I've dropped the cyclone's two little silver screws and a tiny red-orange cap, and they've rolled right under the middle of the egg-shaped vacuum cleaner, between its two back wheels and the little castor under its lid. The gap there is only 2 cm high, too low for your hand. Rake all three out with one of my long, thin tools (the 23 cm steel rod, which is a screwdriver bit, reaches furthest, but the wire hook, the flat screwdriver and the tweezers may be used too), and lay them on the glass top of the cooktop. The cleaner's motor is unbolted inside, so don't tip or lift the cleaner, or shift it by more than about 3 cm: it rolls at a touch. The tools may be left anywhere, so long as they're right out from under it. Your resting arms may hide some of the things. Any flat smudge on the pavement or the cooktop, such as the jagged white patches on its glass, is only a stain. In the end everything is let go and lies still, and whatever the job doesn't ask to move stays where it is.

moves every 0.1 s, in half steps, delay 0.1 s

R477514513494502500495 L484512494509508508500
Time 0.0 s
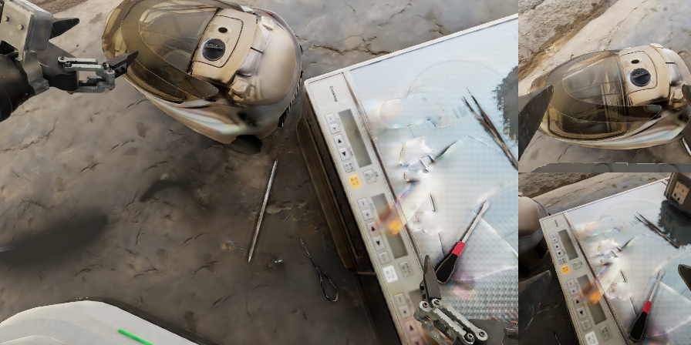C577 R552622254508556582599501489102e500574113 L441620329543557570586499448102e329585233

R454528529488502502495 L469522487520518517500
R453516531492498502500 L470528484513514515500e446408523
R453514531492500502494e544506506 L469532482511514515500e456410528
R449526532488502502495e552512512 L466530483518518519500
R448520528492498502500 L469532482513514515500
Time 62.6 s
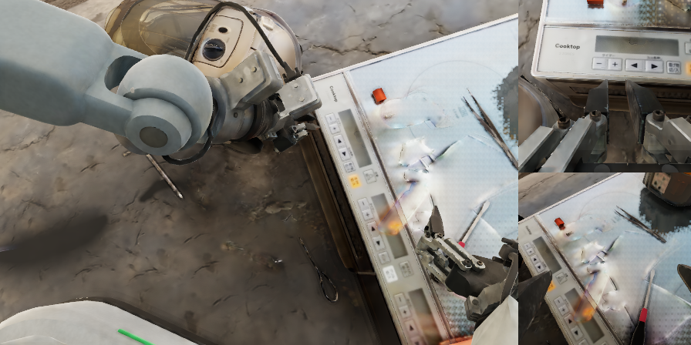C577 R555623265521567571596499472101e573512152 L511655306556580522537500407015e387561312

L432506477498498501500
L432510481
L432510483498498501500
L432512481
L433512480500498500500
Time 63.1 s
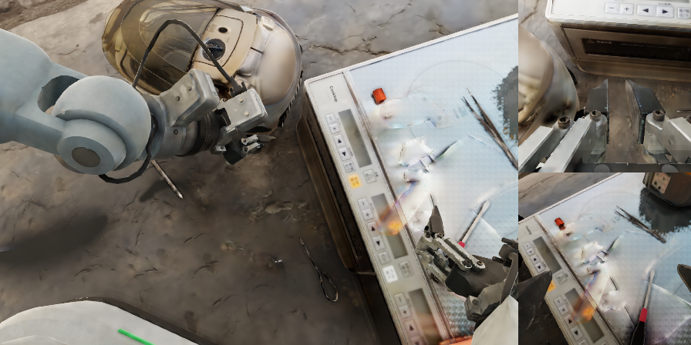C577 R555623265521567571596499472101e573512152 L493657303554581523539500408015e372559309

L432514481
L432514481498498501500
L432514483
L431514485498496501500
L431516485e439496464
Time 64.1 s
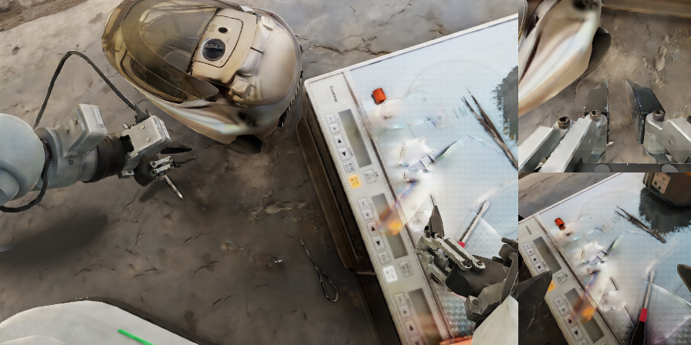C577 R555623265521567571596499472101e573512152 L458665298552581525543500410016e345554295

L434528501
L431532506497496505500
L430536511495494510500
L435534513495494512500
L436538517493494512500
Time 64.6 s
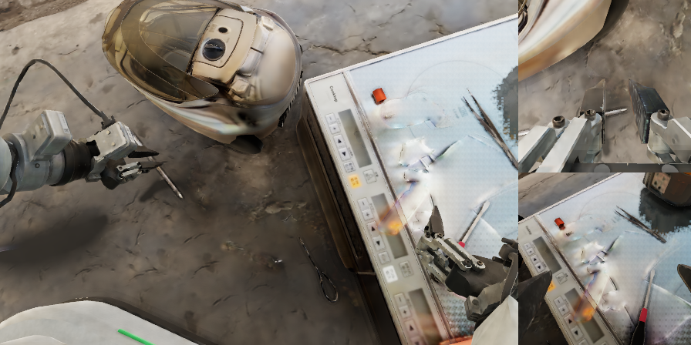C577 R555623265521567571596499472101e573512152 L442672298548584524546499411020e337550289

L437540519491494513500e487498485
L439538525494494514500e488500487
L441540526494494514500
L444542528494494514500
L445542531494494514500
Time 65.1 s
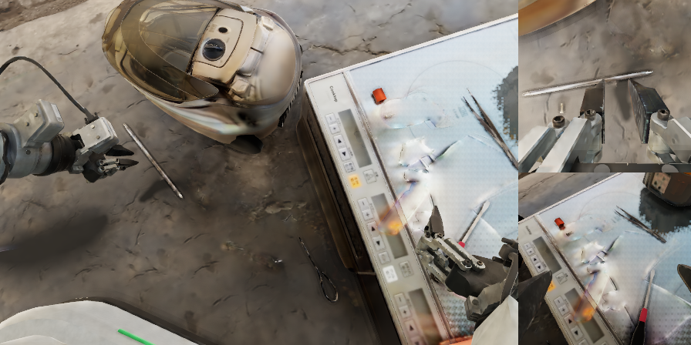C577 R555623265521567571596499472101e573512152 L427681302536591520550499414020e335550286

L449542532493494512500
L450544534493494512500
L452542535495496512500
L472526525496498507500
L477522520498498507500
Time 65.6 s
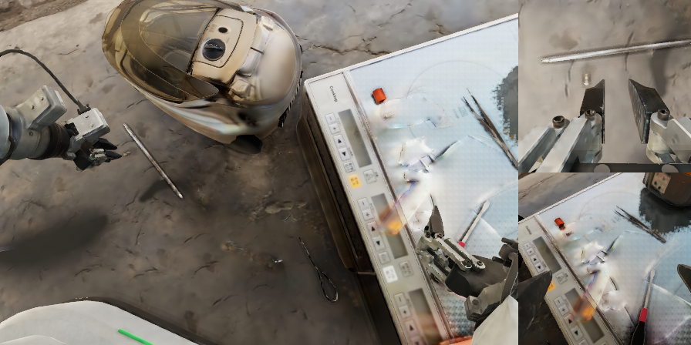C577 R555623265521567571596499472101e573512152 L414692308525596515554499416020e337551288

L478520517498498507500
L476522518498498507500
L481518512497498505500
L486516510
L488512508497498503500
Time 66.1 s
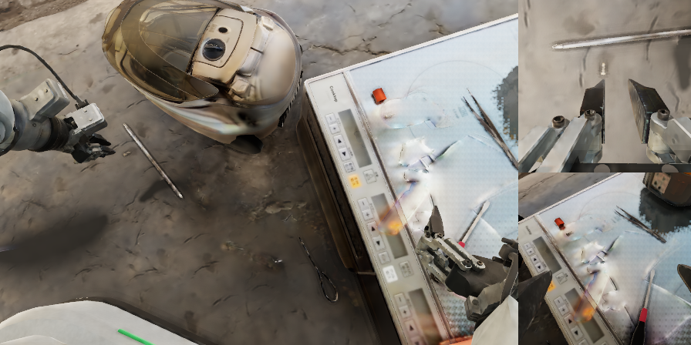C577 R555623265521567571596499472101e573512152 L409696311520597514556500417020e338552290

L488512508
L490510509499500502500
L491510511499500502500
L492510507
L495506506
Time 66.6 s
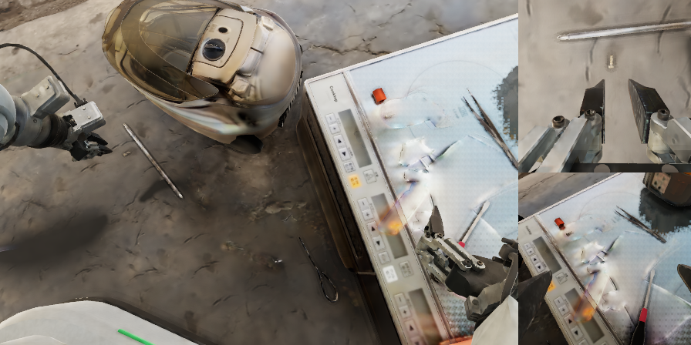C577 R555623265521567571596499472101e573512152 L406699313518598512557500418020e339553290

hold
hold
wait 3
L505528503503506497500
L508554506507512489500
L502570501507514489495
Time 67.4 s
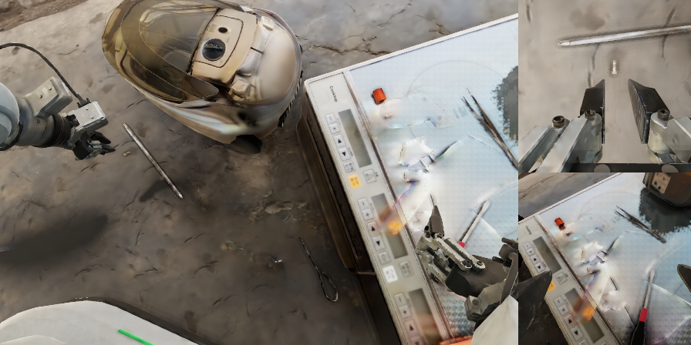C577 R555623265521567571596499472101e573512152 L408702314521597513554500416020e341555291

L492570502506512492495
L494554502503506497500
L490540503
L497522503
L497514503
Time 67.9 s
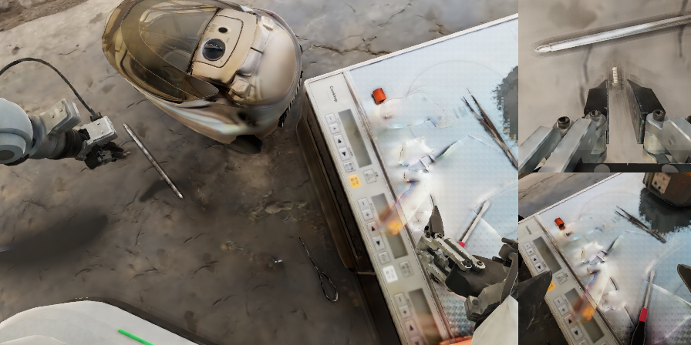C577 R555623265521567571596499472101e573512152 L408715314527595515548500412015e346563293

L497506503500500500485
L500502500500500500485
L501500502500500500492
hold
hold
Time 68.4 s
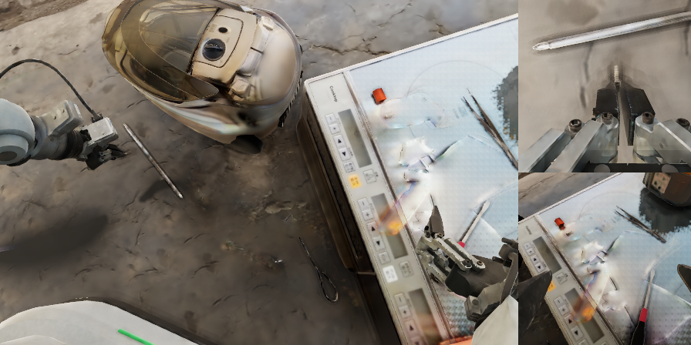C577 R555623265521567571596499472101e573512152 L408716314527595515548500412005e346563293

hold
L501486502
L500474500
L495432497
L489398493
L497424497e451454469
L509470495e478488484
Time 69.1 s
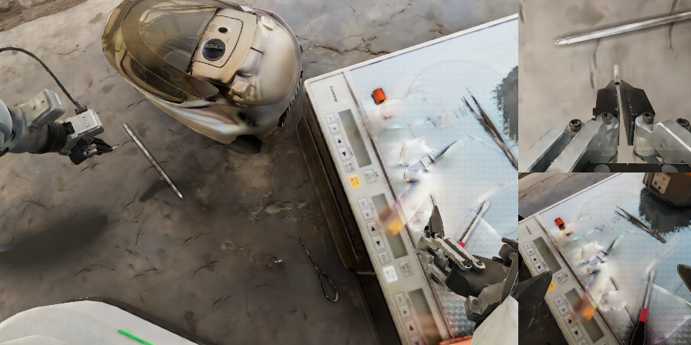C577 R555623265521567571596499472101e573512152 L405702314526595515548501412005e340555290

L508496493
hold
hold
hold
L528472483504500493496
L560442469507500488496
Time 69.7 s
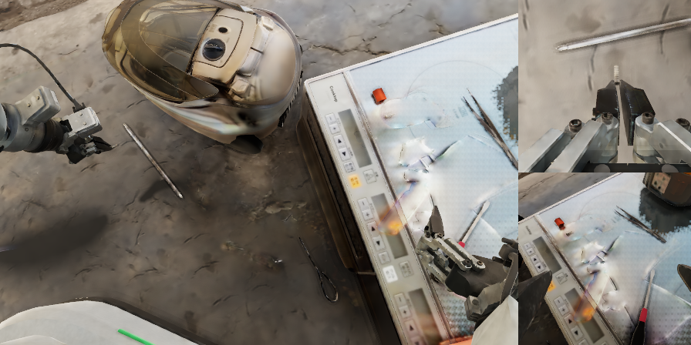C577 R555623265521567571596499472101e573512152 L407701313527595516548501412005e337554288

L581426457506502484496
L586424459507504483496
L585426462507504483496
L588428461507502483496
L593430468507502483496
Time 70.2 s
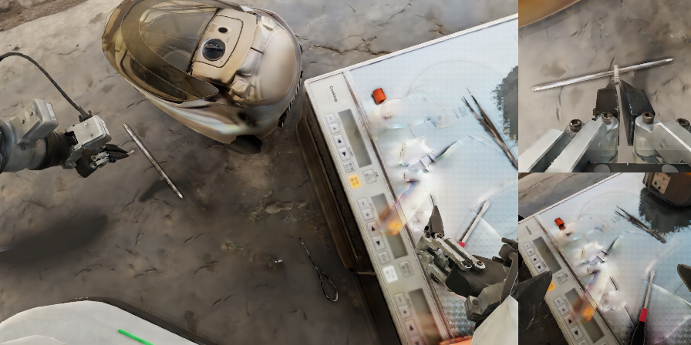C577 R555623265521567571596499472101e573512152 L424684304539590521547501412005e334551285

L595434467507504481496
L586446474506504484496
L575458479505502488496
L568464483505502490496e512524507
L571466485502502493496e518526511
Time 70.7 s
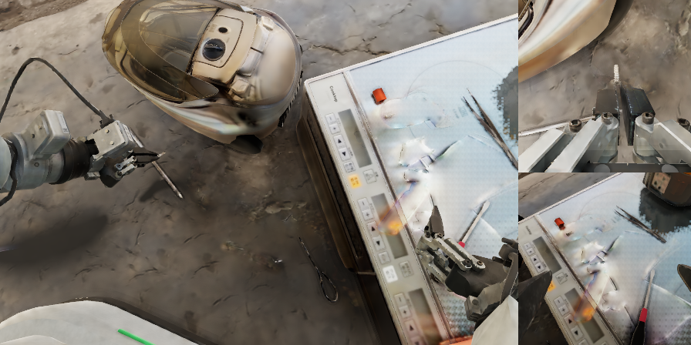C577 R555623265521567571596499472101e573512152 L444671299549583526545501411005e336553287

L571468487499502496496
L572468491501504496496
L572470495
L574474496502504499496
L577472500
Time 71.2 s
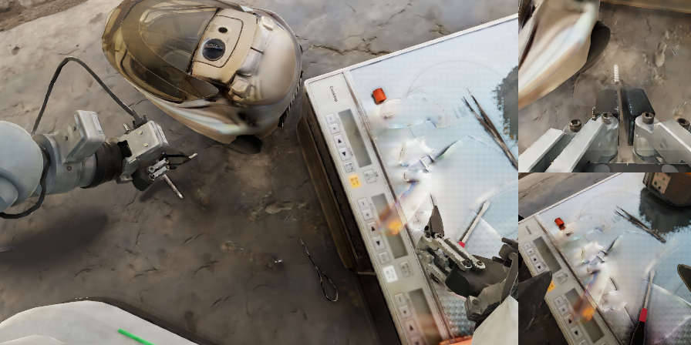C577 R555623265521567571596499472101e573512152 L461665296552582525543500410005e344559292

L576476504501504498496
L575480506
L572482510501502498496
L574482509
L572486511502502499496
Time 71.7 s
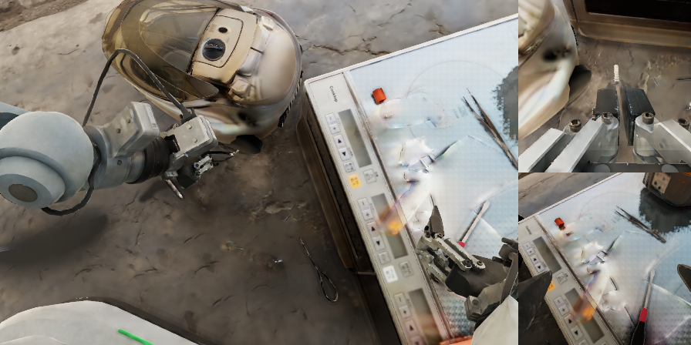C577 R555623265521567571596499472101e573512152 L479659296554581524541500409005e357565300

L574486511502504499496
L573488513
L574490515501502498496
L573490513
L574494515502502499496
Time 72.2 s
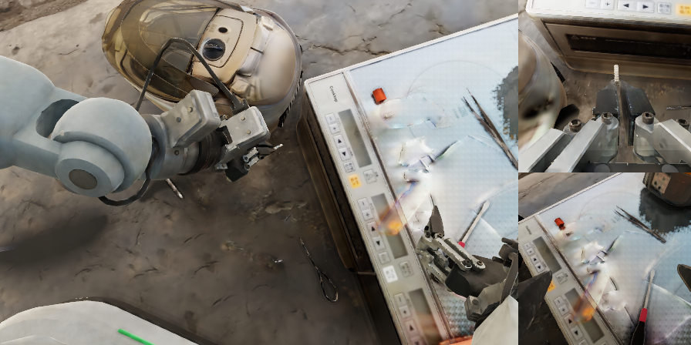C577 R555623265521567571596499472101e573512152 L497657297555580522538499408005e373569305

L576498515e575498521
L572500518502502499496e573492522
L571502520
L570508518502502499496
L572508516
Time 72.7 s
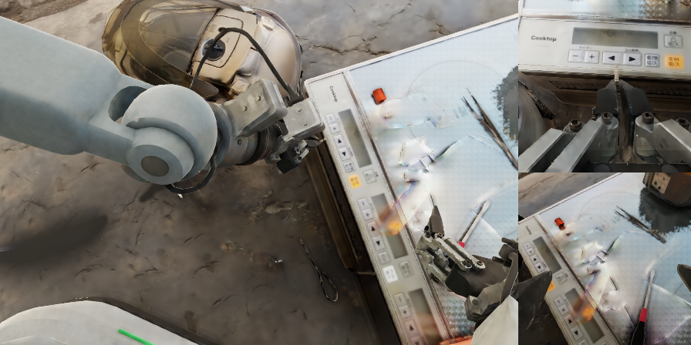C577 R555623265521567571596499472101e573512152 L515657299556580522536500407005e390570308

L571512520502502499496e571492506
L573514520e573490505
L570516523502502499496
L569518521
L568520525502502499496
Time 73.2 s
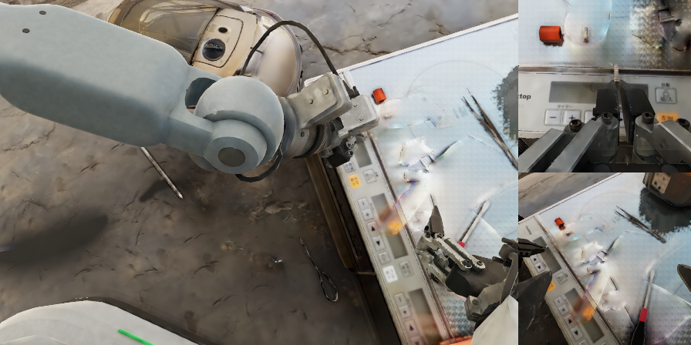C577 R555623265521567571596499472101e573512152 L533660302558579520533500406005e407571309

L567520521
L548528521
L532534515
L513530509
L504522505
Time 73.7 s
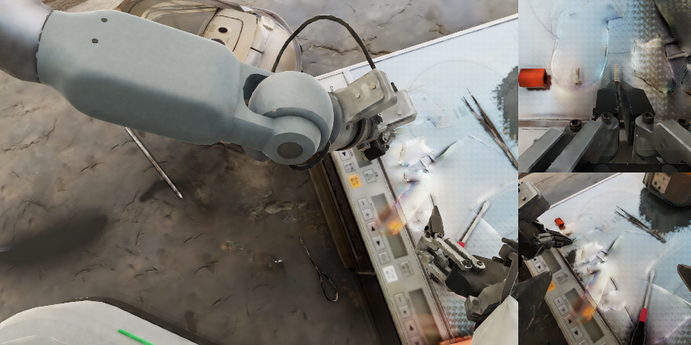C577 R555623265521567571596499472101e573512152 L546665305558579520532500405005e419573306

L501512502500500500514
L500506500500500500512
L502500499499500498509
hold
hold
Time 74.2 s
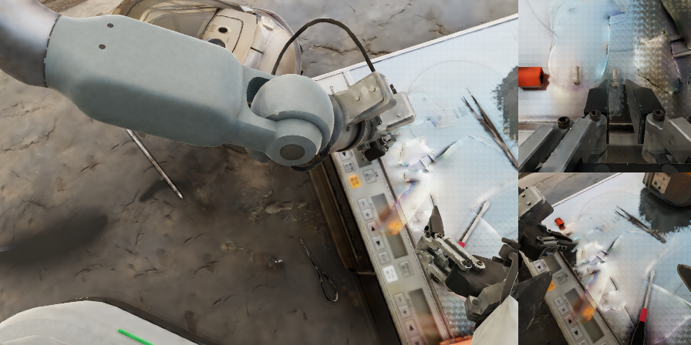C577 R555623265521567571596499472101e573512152 L546667305558579520533500405015e419573306

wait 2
L496452499
L493406498
L494376495501502498540
L488378489501502498540e476434532
L479386487499502498540e476430530
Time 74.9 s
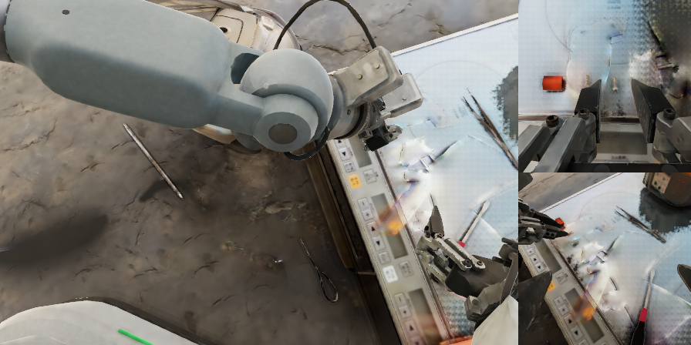C577 R555623265521567571596499472101e573512152 L543649305558579520533499406045e415566309

L480386489502504499540
L488430493502502499540
L500470494501502498533
L499498496500500500518
L500500500500500500506
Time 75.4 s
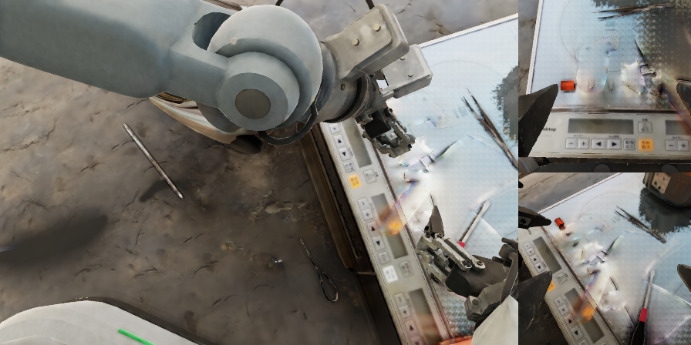C577 R555623265521567571596499472101e573512152 L540635303558579520532500405098e411557313

hold
hold
hold
hold
hold
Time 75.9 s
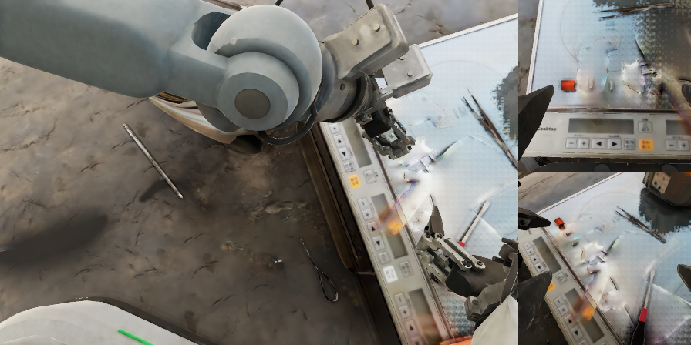C577 R555623265521567571596499472101e573512152 L540635304558579520532500405101e411557313

hold
hold
hold
hold
hold
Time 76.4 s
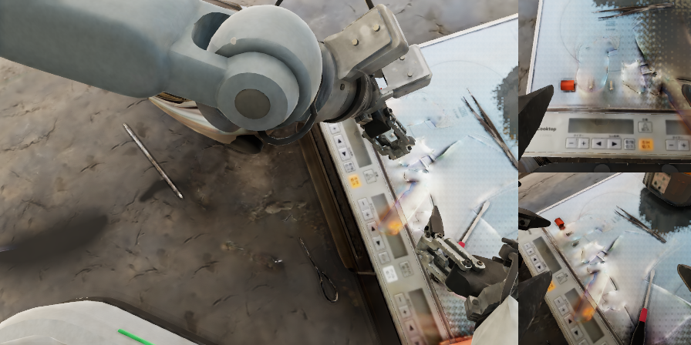C577 R555623265521567571596499472101e573512152 L540635303558579520532500405101e411557313

hold
hold
hold
hold
hold
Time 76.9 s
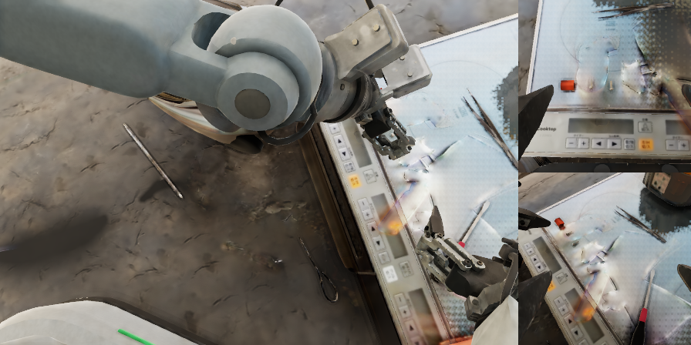C577 R555623265521567571596499472101e573512152 L540635303558579520532500405101e411557313

done
